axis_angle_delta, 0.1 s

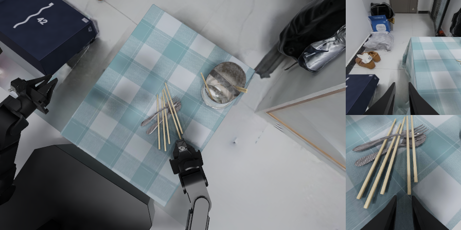R 480 -216 39, 44 53 -73, 76 -65 -1, 21. L 443 220 174, 93 -2 -36, -3 -100 0, 19. Camera 486 -180 936, 8 5 -100, 53 -85 0

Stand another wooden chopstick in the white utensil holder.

right position: 0.5 -0.1 0.0; rotation: -0.62 -0.72 0.32 0.6; gripper: 2.2
left position: 0.0 0.0 0.0; gripper: 2.0
